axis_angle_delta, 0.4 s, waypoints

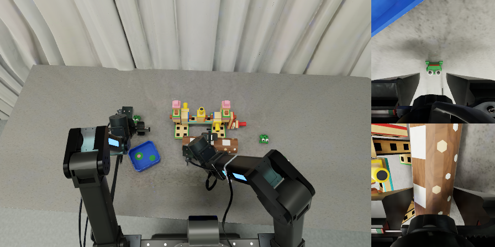R 368 -50 77, 62 -6 -78, -78 3 -62, 62. L 486 273 43, 70 -4 -71, 5 100 0, 48. Camera 55 30 936, 43 1 -90, -1 -100 -2

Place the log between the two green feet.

right position: 2.0 3.1 -1.6; rotation: -0.12 -0.97 0.20 3.9; gripper: 2.1
left position: 0.0 0.0 0.0; gripper: 4.9
